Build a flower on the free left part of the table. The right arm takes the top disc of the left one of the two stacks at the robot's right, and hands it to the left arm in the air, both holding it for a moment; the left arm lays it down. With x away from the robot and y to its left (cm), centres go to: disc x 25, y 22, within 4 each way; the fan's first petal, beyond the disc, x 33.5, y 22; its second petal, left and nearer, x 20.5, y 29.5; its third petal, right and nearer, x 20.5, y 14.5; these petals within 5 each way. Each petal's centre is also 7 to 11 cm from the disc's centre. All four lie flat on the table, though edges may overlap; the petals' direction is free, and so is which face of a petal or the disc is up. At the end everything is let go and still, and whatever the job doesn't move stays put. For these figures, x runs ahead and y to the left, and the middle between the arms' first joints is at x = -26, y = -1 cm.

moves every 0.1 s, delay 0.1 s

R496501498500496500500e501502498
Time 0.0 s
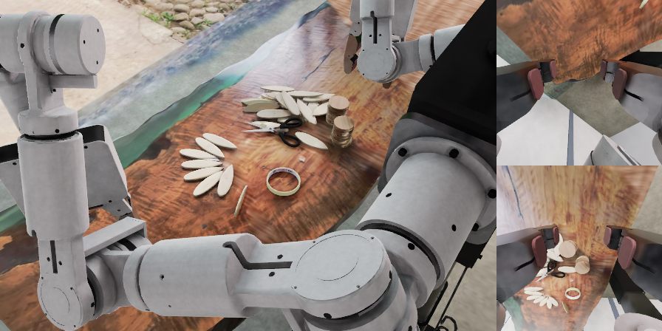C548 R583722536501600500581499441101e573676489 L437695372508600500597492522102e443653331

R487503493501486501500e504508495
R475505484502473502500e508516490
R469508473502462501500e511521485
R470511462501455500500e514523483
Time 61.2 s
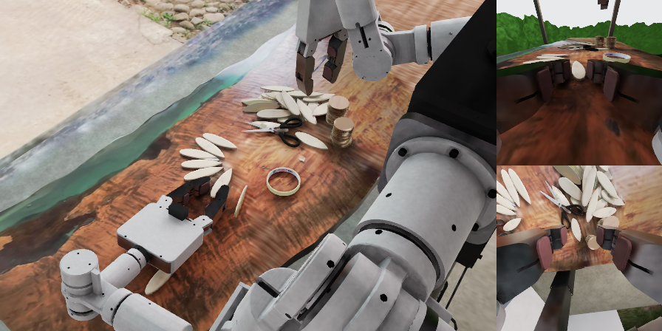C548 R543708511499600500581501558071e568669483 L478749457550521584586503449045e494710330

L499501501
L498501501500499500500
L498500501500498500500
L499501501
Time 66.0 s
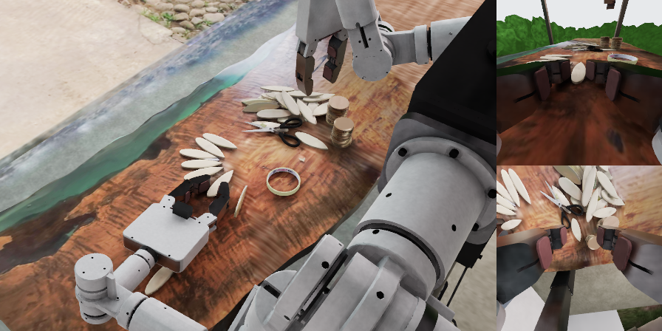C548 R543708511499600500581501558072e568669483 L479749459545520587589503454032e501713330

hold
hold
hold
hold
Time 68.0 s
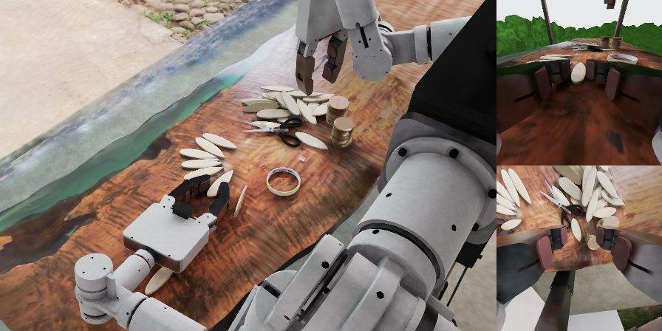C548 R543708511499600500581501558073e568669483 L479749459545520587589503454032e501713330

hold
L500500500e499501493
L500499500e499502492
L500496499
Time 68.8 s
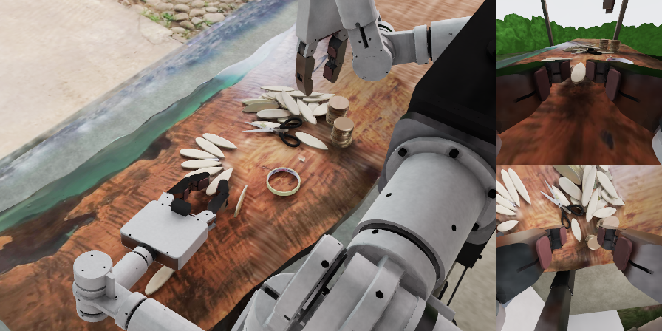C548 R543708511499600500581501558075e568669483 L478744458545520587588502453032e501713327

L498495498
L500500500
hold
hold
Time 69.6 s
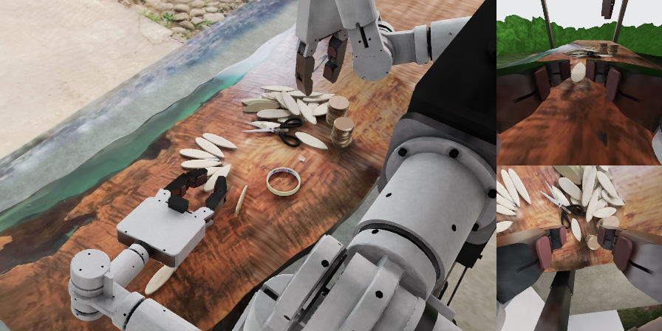C548 R543708511499600500581501558075e568669483 L477740457545520587589503454032e501713326

hold
hold
hold
hold
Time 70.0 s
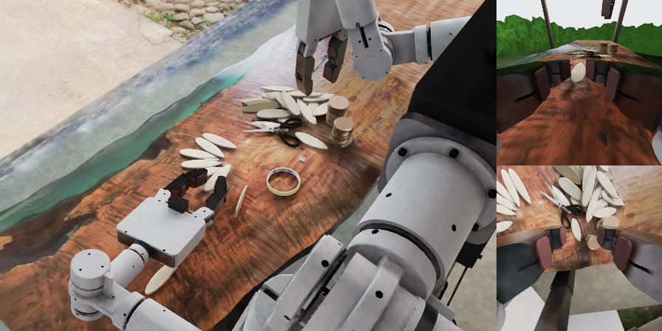C548 R543708511499600500581501558073e568669483 L477740457545520587589503454032e501713326

hold
hold
hold
hold
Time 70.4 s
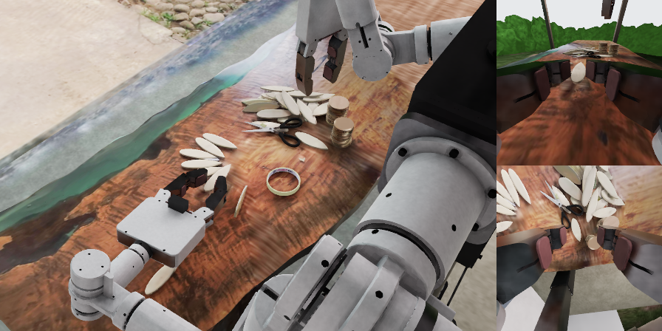C548 R543708511499600500581501558075e568669483 L477740457545520587589503454032e501713326

hold
hold
hold
hold
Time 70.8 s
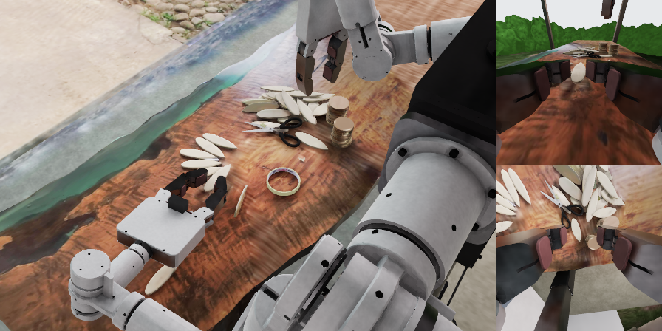C548 R543708511499600500581501558072e568669483 L477740457545520587589503454032e500713326

L499501498e498500496
L494503492501502501500e485497487
L485506482501503501500e467491476
L471510473501502500500e455484466
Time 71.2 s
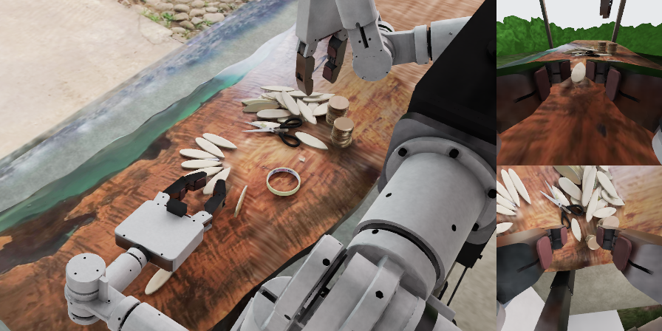C548 R543708511499600500581501558071e568669483 L476741454546520586588504452032e496712322

L456513464500499499500e448477460
L439513457499495499500e447470458
L427511453498492499500e450465459
L423508453497490500500e458464464
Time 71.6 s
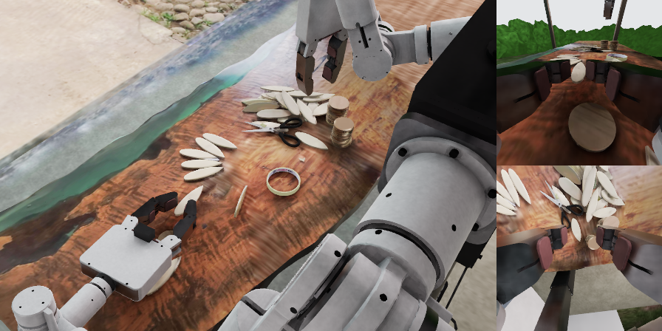C548 R543708511499600500581501558072e568669483 L456745439544518588589503455032e477703306

L432505459497490501500e470470471
L455503473498493501500e483481482
L481502488499497501500e493492492
L497500498
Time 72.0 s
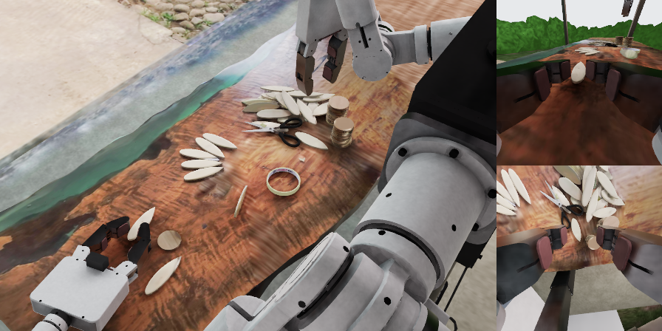C548 R543708511499600500581501558074e568669483 L433747425533521592594503466032e465692296

hold
hold
hold
hold
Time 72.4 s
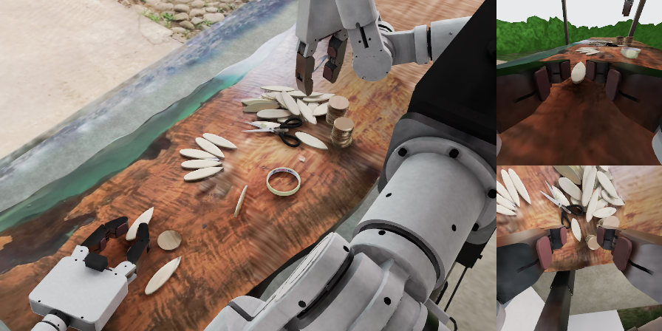C548 R543708511499600500581501558074e568669483 L433747425533521592594503466032e465692296

hold
hold
hold
hold
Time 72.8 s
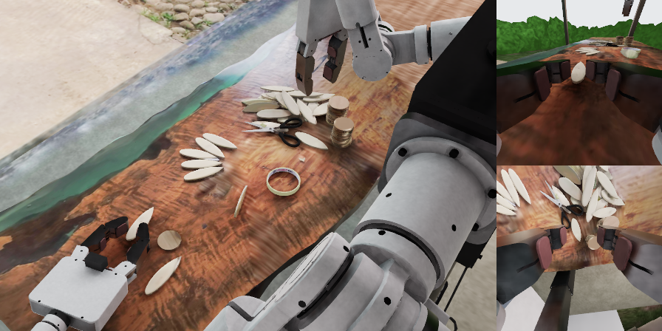C548 R543708511499600500581501558075e568669483 L433747425533521592594503466032e465692296

hold
hold
hold
hold
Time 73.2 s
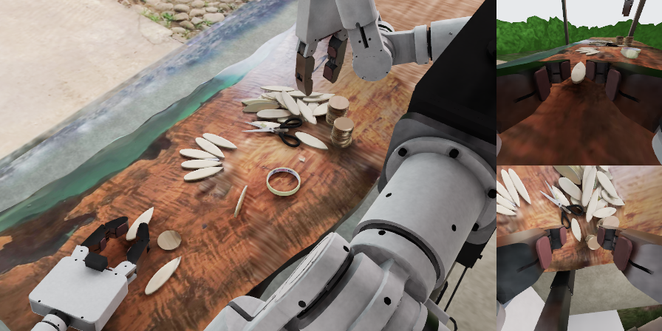C548 R543708511499600500581501558075e568669483 L433747425533521592594503466032e465692296

hold
hold
hold
hold
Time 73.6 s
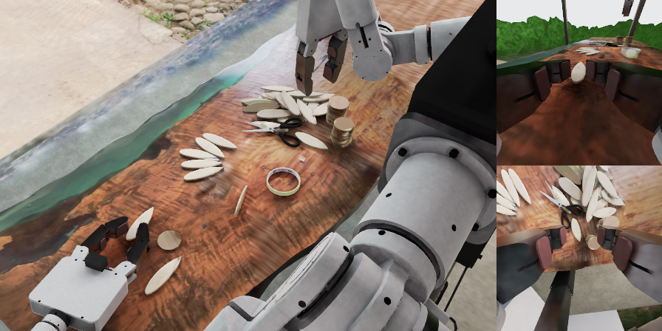C548 R543708511499600500581501558075e568669483 L433747425533521592594503466032e465692296

hold
hold
hold
hold
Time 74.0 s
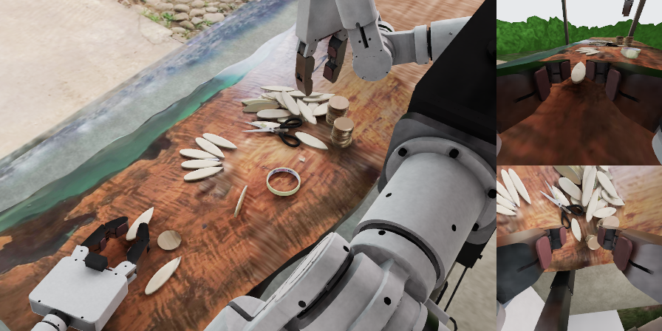C548 R543708511499600500581501558075e568669483 L433747425533521592594503466032e465692296

hold
L500503500
L500507500
L499505500500500500518
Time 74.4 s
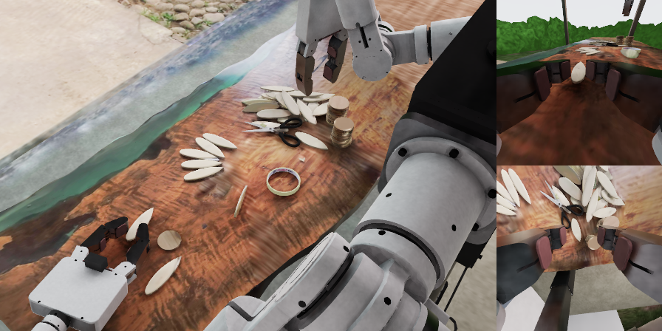C548 R543708511499600500581501558074e568669483 L433748425533521592594503466032e465692296

L499500501500500499518
L500497500500500500506
L500494500500500500509
L500490500500500500523
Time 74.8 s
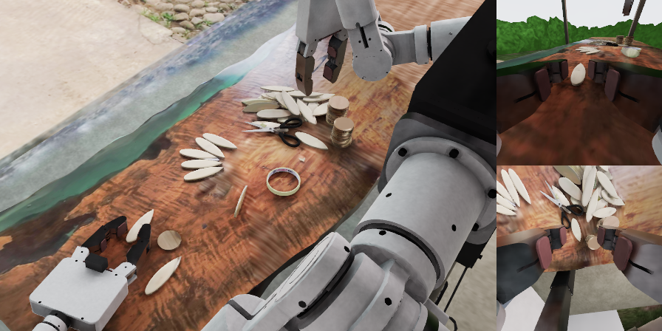C548 R543708511499600500581501558073e568669483 L433748425533521592594503466048e465692296

L500487500500500500526
L501483499500500500507
L500480499
L500489499
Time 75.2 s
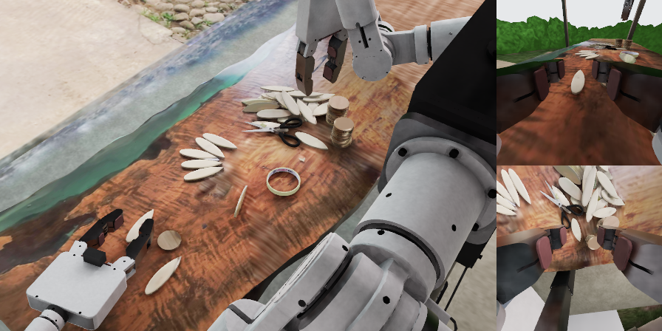C548 R543708511499600500581501558073e568669483 L433742425533521592594503466068e466692293

L500498500500500501507
hold
hold
L500500499500500500506
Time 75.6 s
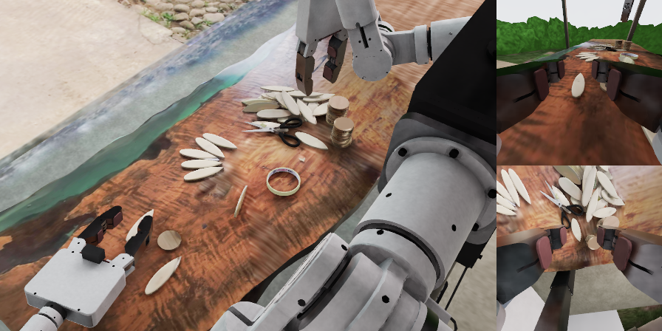C548 R543708511499600500581501558072e568669483 L433740425533521592594503466072e466692291

hold
hold
L500500500500500500506
hold
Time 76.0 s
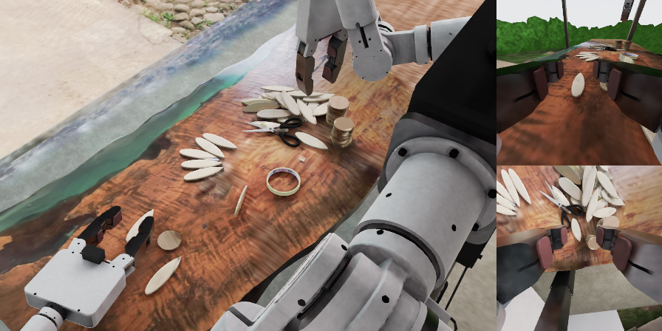C548 R543708511499600500581501558072e568669483 L433740425533521592594503466071e466692291

hold
hold
hold
L500500500500500500505
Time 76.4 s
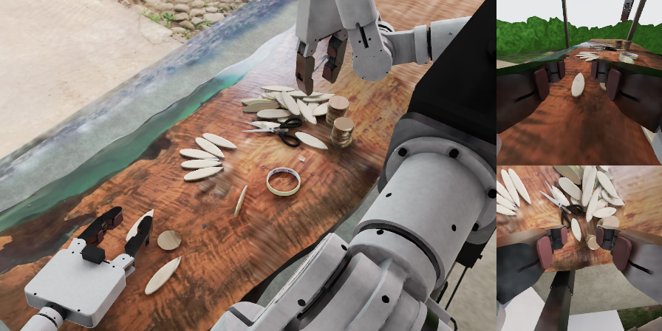C548 R543708511499600500581501558073e568669483 L433740425533521592594503466070e466692291

hold
hold
L500500500500500500505
hold
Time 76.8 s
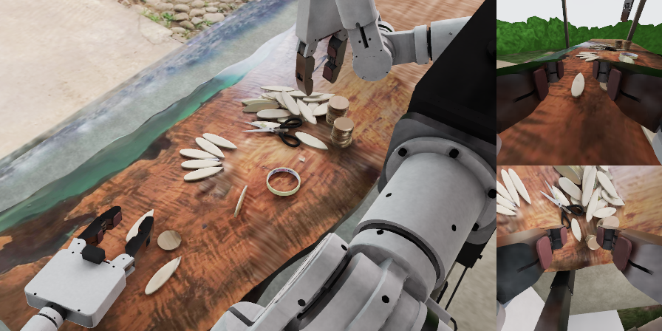C548 R543708511499600500581501558074e568669483 L433740425533521592594503466073e466692291

hold
L500500500500500500505
hold
hold
